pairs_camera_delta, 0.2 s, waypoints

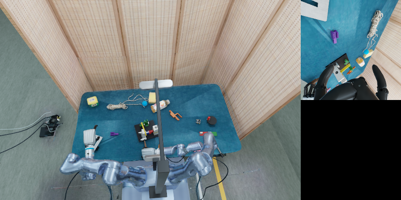R -26 427 1367, 1 53 85, -95 26 -15, 19, tips -29 100 108, -50 114 132, -52 87 95, -55 85 65, -70 83 53. L -389 238 1276, 46 -11 88, -13 -99 -5, 75, tips 28 87 131, 44 147 141, 38 76 82, 48 74 63, 62 70 51. Camera 1406, -1 -54 -84

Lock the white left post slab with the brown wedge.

R: position x=-2 y=-2 z=+2 rotation rx=+0.4 ry=-0.3 rz=-0.8 grip=-19 thumb thumb_x=+0 thumb_y=+0 thumb_z=+0 index index_x=+0 index_y=+0 index_z=+0 | L: position x=+0 y=+0 z=+0 grip=+4 thumb thumb_x=+0 thumb_y=+1 thumb_z=-1 index index_x=+0 index_y=-1 index_z=+0 little little_x=+0 little_y=+0 little_z=+0
